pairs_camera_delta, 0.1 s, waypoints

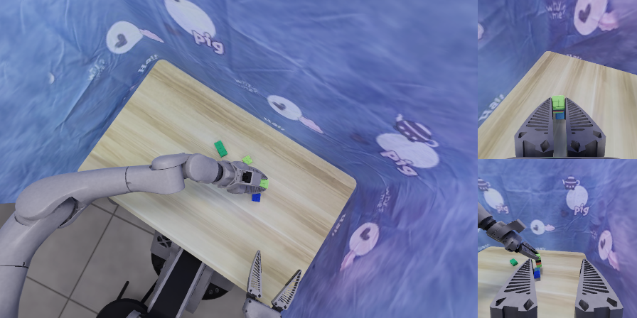R 115 304 726, 39 -81 45, 91 42 -3, 119. L 85 87 889, 62 20 76, -16 98 -13, 30. Camera 1012, 0 -13 -99

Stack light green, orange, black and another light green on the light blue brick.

L: position x=-11 y=-8 z=+5 rotation rx=+0.1 ry=+0.1 rz=-0.3 grip=-6
